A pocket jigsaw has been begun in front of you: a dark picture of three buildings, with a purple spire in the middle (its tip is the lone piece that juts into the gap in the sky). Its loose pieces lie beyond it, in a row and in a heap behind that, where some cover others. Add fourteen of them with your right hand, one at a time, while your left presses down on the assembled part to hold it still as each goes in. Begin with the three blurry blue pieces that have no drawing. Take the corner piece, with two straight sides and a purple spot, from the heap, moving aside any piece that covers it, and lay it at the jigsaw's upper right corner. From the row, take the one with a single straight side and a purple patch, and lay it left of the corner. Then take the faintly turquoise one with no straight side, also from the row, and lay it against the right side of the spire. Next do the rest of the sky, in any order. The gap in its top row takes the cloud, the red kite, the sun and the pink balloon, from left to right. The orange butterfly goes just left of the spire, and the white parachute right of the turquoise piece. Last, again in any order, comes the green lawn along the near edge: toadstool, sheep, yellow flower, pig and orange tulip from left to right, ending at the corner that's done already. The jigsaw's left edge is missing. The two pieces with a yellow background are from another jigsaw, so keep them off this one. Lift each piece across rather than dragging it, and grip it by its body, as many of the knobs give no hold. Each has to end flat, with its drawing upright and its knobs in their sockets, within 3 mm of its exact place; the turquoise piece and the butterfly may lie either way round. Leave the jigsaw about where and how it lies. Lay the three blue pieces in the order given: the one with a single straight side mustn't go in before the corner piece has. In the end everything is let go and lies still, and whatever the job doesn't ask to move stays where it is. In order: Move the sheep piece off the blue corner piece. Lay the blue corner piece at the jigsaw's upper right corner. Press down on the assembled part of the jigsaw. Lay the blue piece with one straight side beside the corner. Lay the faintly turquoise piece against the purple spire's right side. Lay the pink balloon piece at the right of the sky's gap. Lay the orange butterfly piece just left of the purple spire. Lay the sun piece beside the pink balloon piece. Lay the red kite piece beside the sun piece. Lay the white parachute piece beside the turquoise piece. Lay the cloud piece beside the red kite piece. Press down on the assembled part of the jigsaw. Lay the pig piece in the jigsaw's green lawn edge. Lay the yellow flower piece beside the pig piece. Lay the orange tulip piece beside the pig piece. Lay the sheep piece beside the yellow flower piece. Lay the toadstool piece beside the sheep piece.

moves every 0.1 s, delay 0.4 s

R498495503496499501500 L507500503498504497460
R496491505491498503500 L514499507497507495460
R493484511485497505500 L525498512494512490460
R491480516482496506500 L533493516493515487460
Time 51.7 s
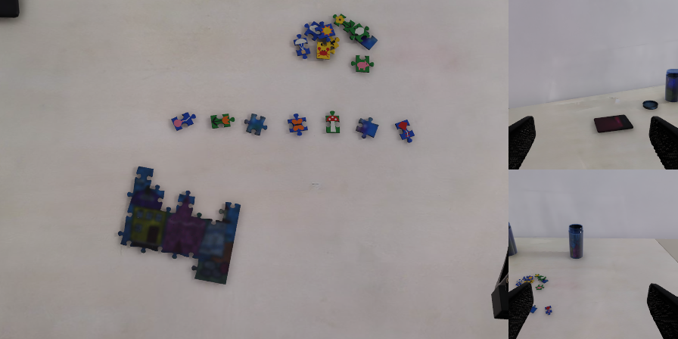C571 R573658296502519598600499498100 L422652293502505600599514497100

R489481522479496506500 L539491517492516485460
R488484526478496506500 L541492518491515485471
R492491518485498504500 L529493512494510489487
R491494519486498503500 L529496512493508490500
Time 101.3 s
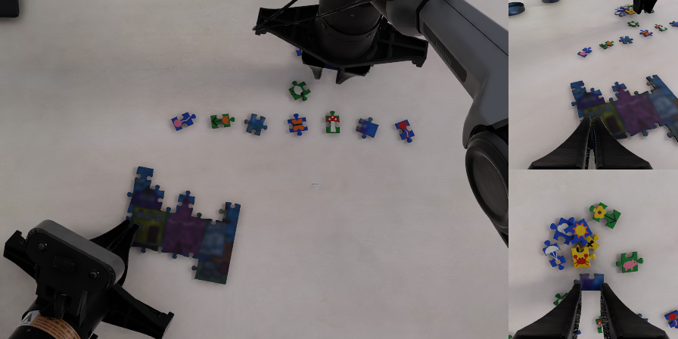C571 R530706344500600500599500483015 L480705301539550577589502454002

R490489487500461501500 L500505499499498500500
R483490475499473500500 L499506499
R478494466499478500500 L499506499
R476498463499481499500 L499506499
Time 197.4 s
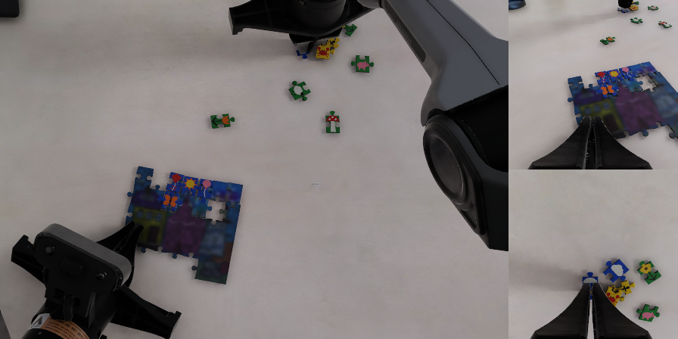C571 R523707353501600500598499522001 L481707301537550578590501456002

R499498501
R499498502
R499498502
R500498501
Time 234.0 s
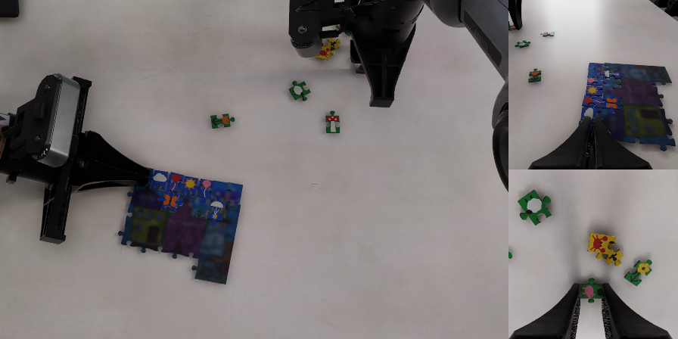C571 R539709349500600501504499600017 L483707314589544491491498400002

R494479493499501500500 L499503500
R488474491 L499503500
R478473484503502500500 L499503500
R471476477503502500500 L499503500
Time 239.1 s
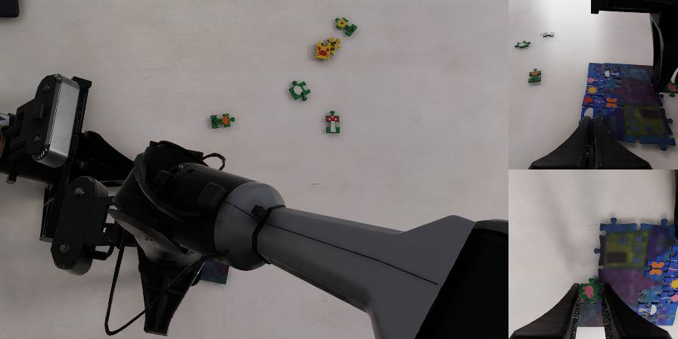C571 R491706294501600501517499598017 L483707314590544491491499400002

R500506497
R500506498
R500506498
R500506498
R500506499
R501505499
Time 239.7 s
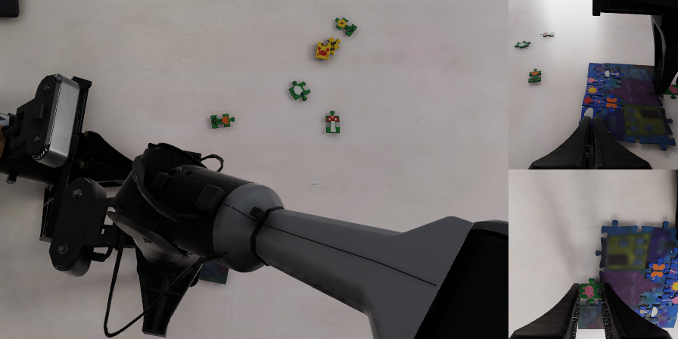C571 R491707293501600501517499599017 L483707314590544491491499400002

R501504499
R500502499
hold
hold
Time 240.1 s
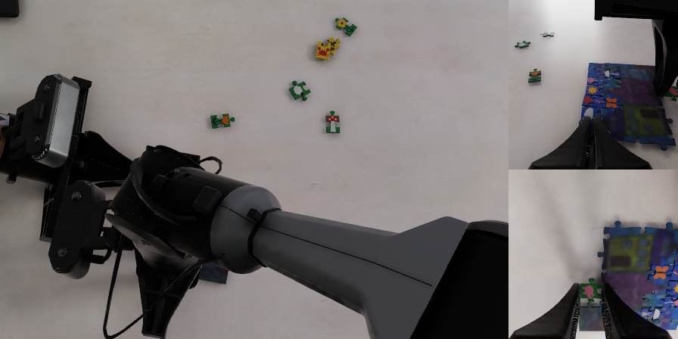C571 R491707293501600500517499599017 L483707314590544491491499400002

hold
hold
R500500500500500501514
R500500500500500501505
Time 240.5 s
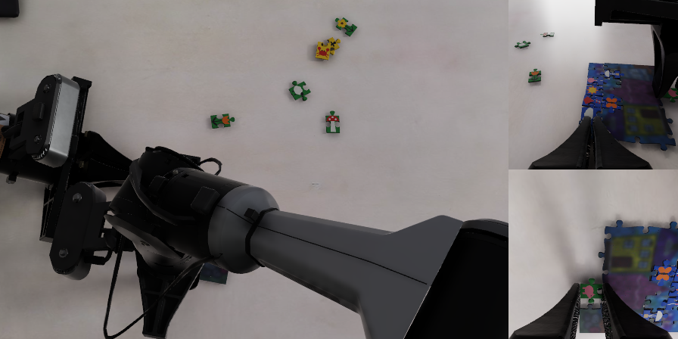C571 R491708293502600500517500599017 L483707314590544491491499400002

hold
hold
hold
hold
hold
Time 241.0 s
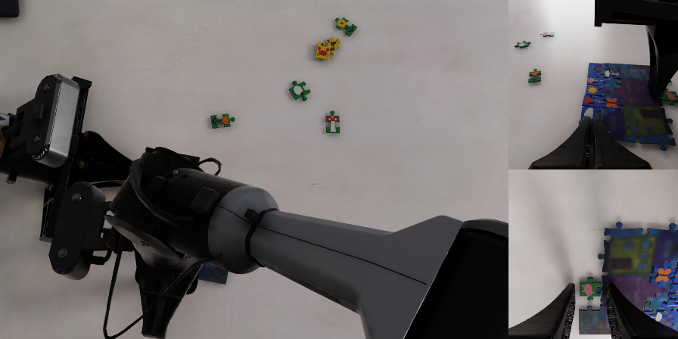C571 R491708293501600500517499599024 L483707314590544491491499400002

R500496501
R500494501
R500488500
R500483500
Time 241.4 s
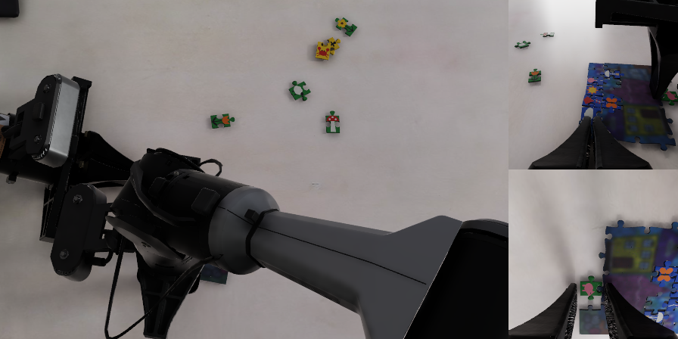C571 R491708293502600500516499599023 L483707314590544491491499400002

R504479507500503500500
R508478513500506500500
R516481524500507500500
R521486531500507500500
R523489533500507500500
R524492534500506500506
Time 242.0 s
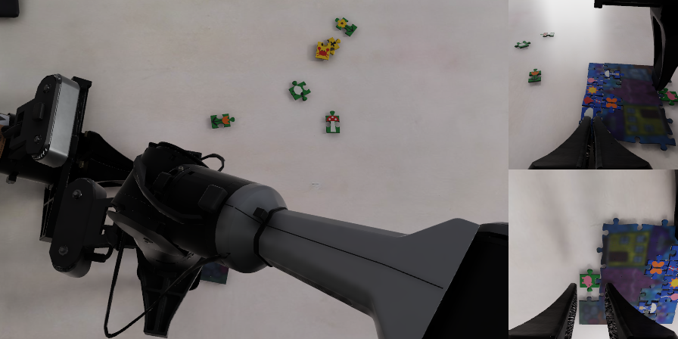C571 R491705294501600501517499598023 L483707314590544491491499400002

R524494535500506500506
R523495533500505500500
R523497533499505500500
R524500533499505500500
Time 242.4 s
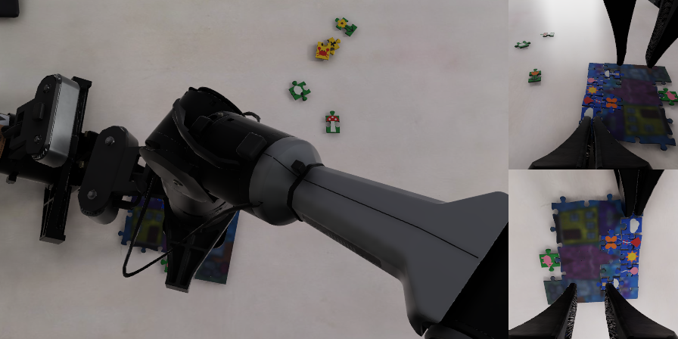C571 R498701304501600501525499597024 L483707314590544491491499400002

R524501532499505500500
R525502533499506499500
R525501534499506499500
R524501532498505499500
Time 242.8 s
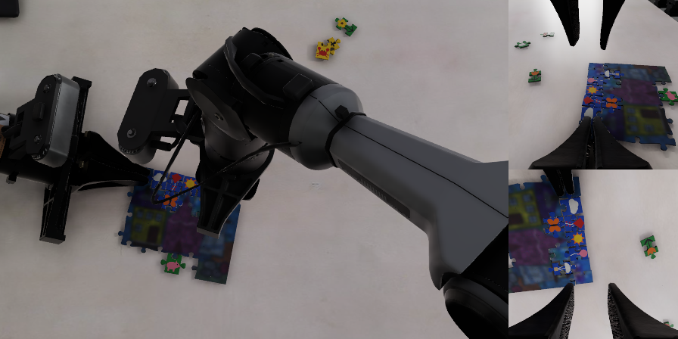C571 R505700315500600501531499595028 L483707314590544491491499400002

R525501532498505499500
R525501533498505500500
R524501531499506500500
R525501532499506500491
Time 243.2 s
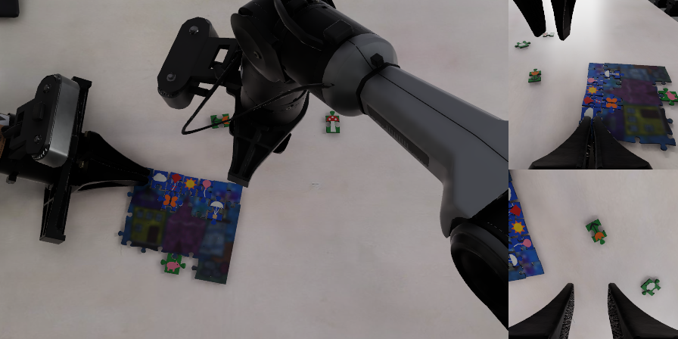C571 R513701327500600501538499593028 L483707314590544491491499400002

R526502532499506499491
R525502531498505499495
R525501530499505500500
R523501528500505500500
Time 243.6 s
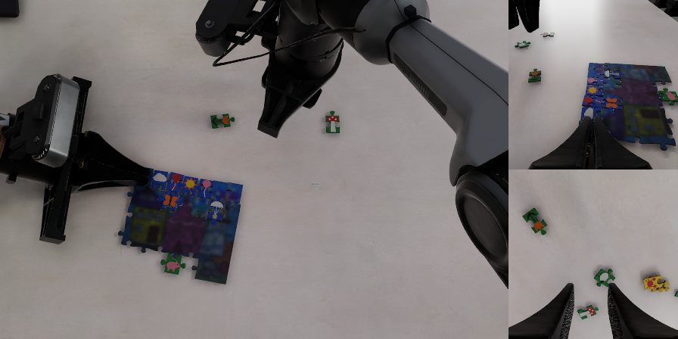C571 R520701338500600501544499590026 L483707314590544491491499400002

R520501525500504500500
R517501521500504500500
R511500512
R509502509499503500500
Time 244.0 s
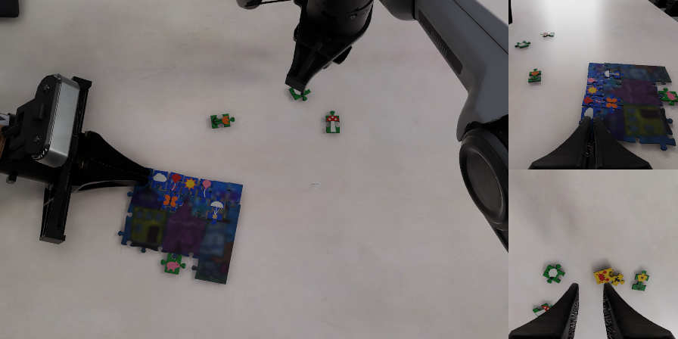C571 R528702349500600501549499587020 L483707314590544491491499400002

R507504508499503500500
R507506509499504500500
R507505507499504500500
R505503504499504500500
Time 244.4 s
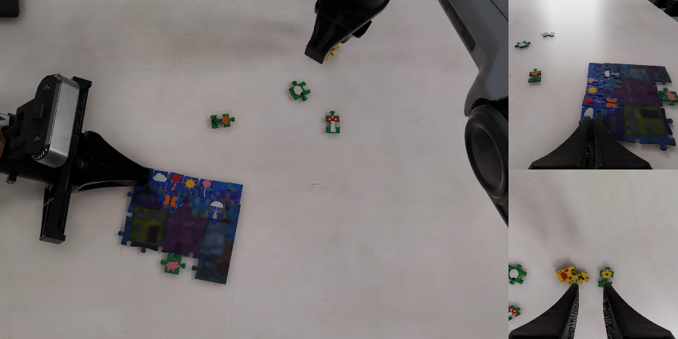C571 R533703356499600502553498585020 L483707314590544491491499400002

R503504502499504500500
R502506501498505500500
R501508501498506500500
R501508501498506500500
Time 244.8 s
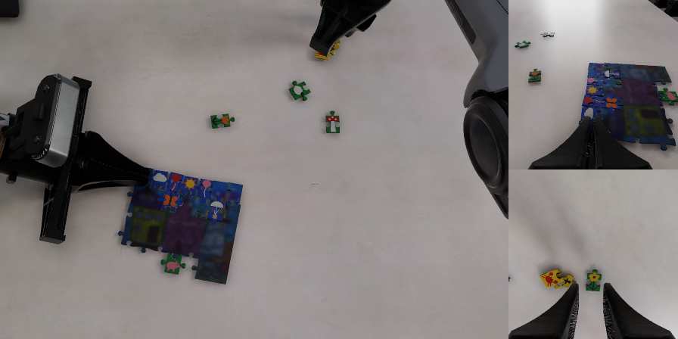C571 R535704359499600502555498584020 L483707314590544491491499400002

R501505501498504500500
R501501501499503500500
hold
hold
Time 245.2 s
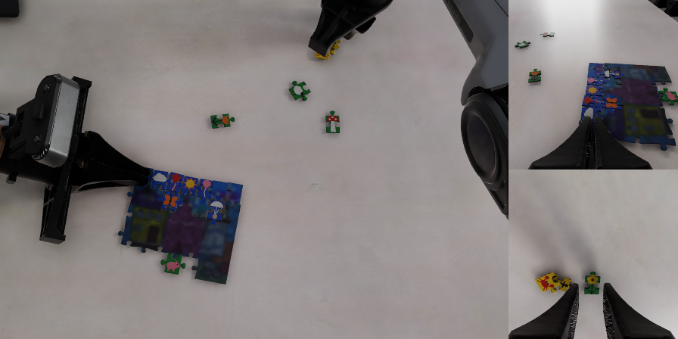C571 R535707359500600501558499582020 L483707314590544491491499400002

hold
hold
hold
hold
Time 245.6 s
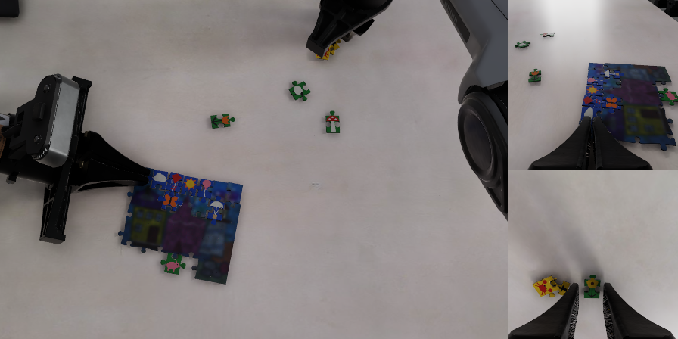C571 R535708359500600501559500581020 L483707314590544491491499400002

hold
hold
hold
hold
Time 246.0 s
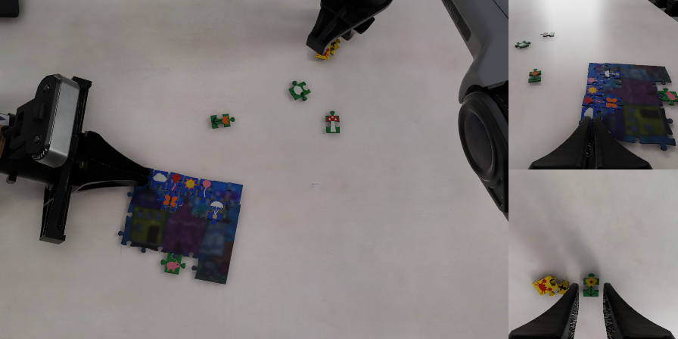C571 R535707359500600500560500580020 L483707314590544491491499400002

hold
R501502501
R502504500
R502504500499501500500
R502503500
R501505500
R500507500
R500506500
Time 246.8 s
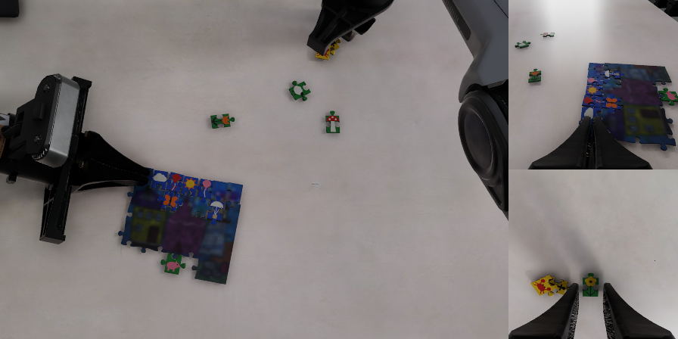C571 R535708359500600500560500580020 L483707314590544491491499400002

R500504501
R500503500
R500503500
R500503500
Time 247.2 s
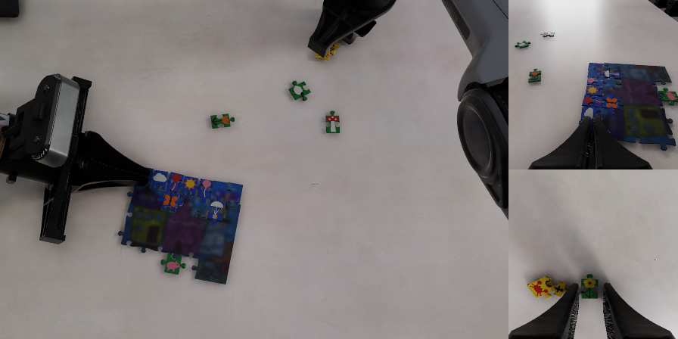C571 R536709359500600499561501579020 L483707314590544491491499400002

R500503500
R500503500
R500503500
R500503500
R500503500
R500502500500499500489
R500502500500500500489
R499502498499499500495
R499502498
R499502498
R499502498
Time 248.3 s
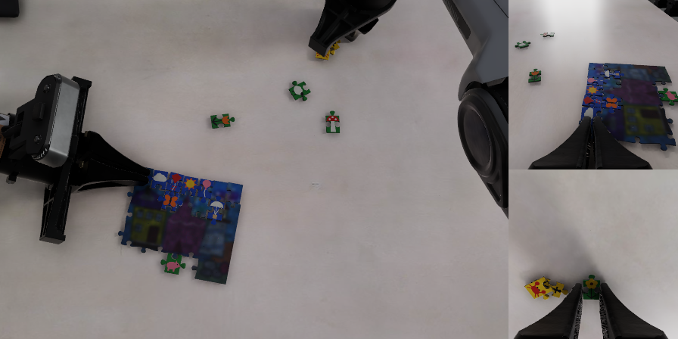C571 R536709359500600499561501579013 L483707314590544491491499400002

R499499498499500500506
R499497498
R499491498500500500500
R499485499502500500500
R499486499
R499487499
R499487501
R498487501
R499487501
R499487501
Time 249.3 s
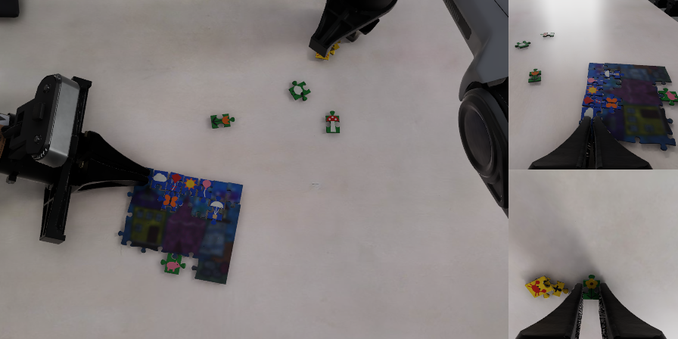C571 R536709359500600499561501579012 L483707314590544491491499400002

R499489501
R499492500
R500496500
hold
hold
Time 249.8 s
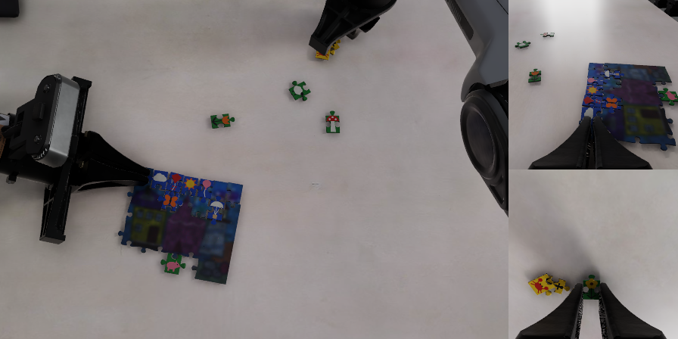C571 R536707359500600500561500579012 L483707314590544491491499400002

hold
hold
R495494495500506501500
R491488489500512501500
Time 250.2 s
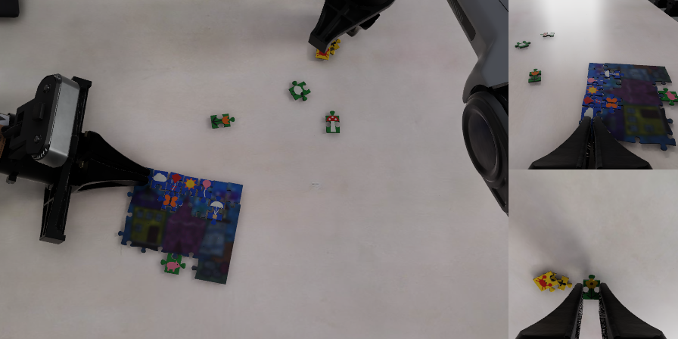C571 R536706359499600500561500579012 L483707314590544491491499400002

R482487478500515501500
R476490470500515500500
R473494469500513500500
R473498470500513500500
R473500471501513500500
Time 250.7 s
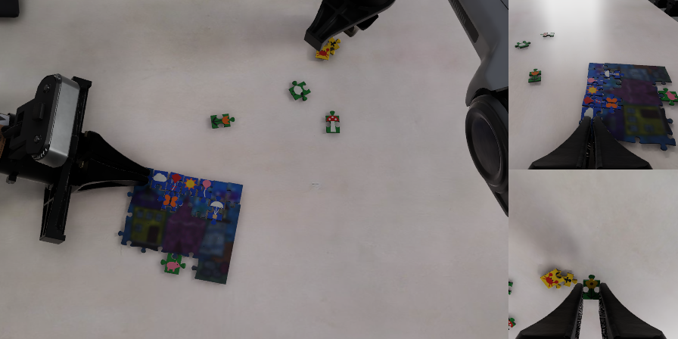C571 R534704357499600501567500574012 L483707314590544491491499400002

R475502472502513500500
R474502472502513500500
R474502472502513501500
R475501473502512501500
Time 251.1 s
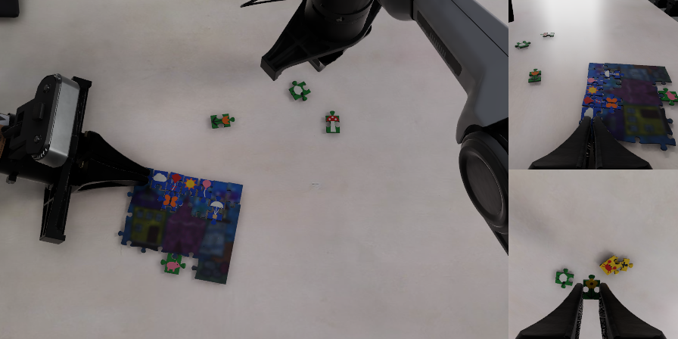C571 R526701345500600498578501563012 L483707314590544491491499400002

R474502472502512501500
R473502471501513500500
R474502472501513500500
R474502471501513500500
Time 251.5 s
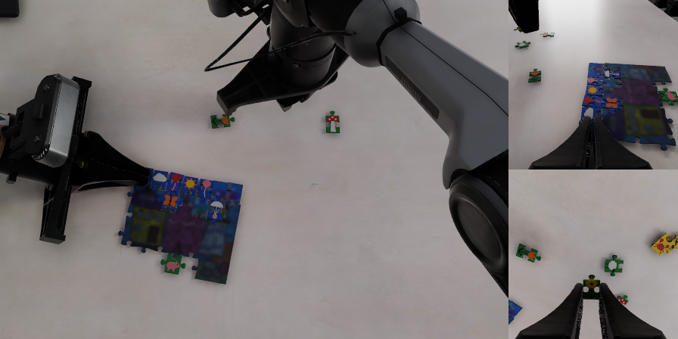C571 R517701333500600498586501551012 L483707314590544491491499400002

R473502470502513501500
R475502472502513501500
R474502472502513501500
R474502471501513500500
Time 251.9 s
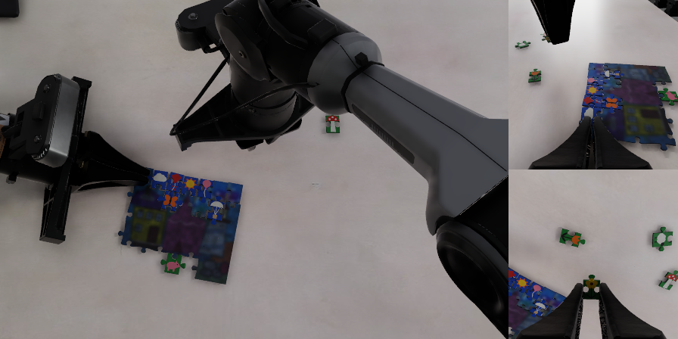C571 R509701322501600498593500538012 L483707314590544491491499400002

R474502472501512500500
R475502471501512500500
R477502473501511500500
R480502476501510500500
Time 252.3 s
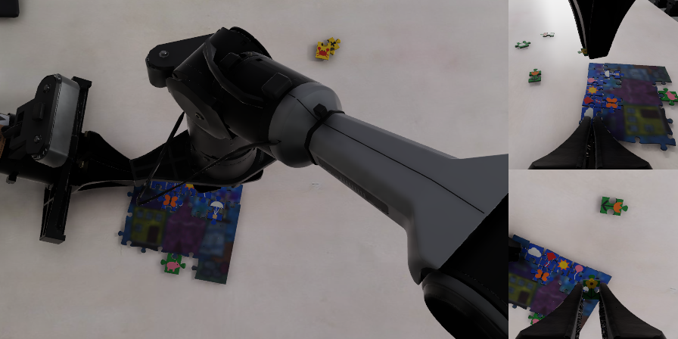C571 R501701311501600499597500524012 L483707314590544491491499400002

R484501481501509500500
R490501490501506500500
R491504493501507500500
R492506495500508500500
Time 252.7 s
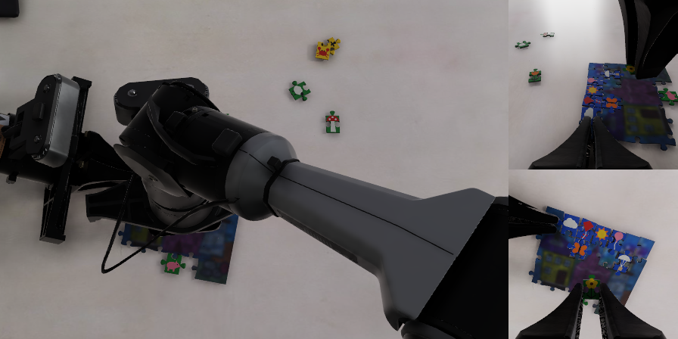C571 R492701301501600500599499511012 L483707314590544491491499400002

R492507495500509500500
R492508495500508500500
R494507497501505500500
R496509500501506501500
